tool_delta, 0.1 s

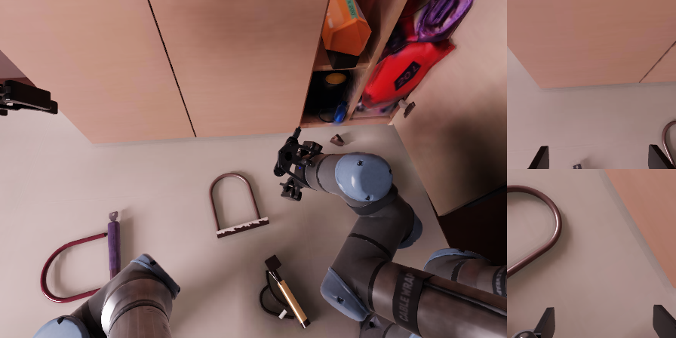R 90 620 333, -27 83 49, 41 -36 84, 87. L -388 346 307, 3 88 47, 100 -3 0, 88. Camera 754, -1 88 48, 100 1 0

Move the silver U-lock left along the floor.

R515466513513496486501 L500500500500500500501
